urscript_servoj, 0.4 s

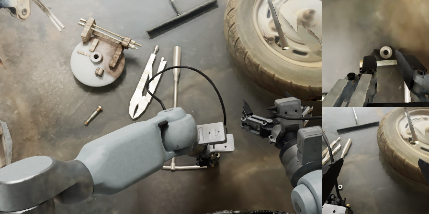R joints -87 70 23 115 19 -28 6, 423 -208 272, 80 13 -58, 14 -99 -3, 92. L joints 25 -84 55 -50 -10 25 29, 346 -125 13, 0 -39 -92, -100 0 1, 27. Camera 125 31 1234, 28 -1 -96, -4 -100 0
servoj([-1.5131, 1.2144, 0.4072, 1.9997, 0.3286, -0.4828, 0.1000]) # right
rq_move(0) # right
servoj([0.4285, -1.4678, 0.9595, -0.8775, -0.1728, 0.4399, 0.5068]) # left
rq_move(182) # left

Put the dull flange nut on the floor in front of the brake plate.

servoj([0.4293, -1.4702, 0.9598, -0.8718, -0.1725, 0.4366, 0.5052]) # left
rq_move(191) # left
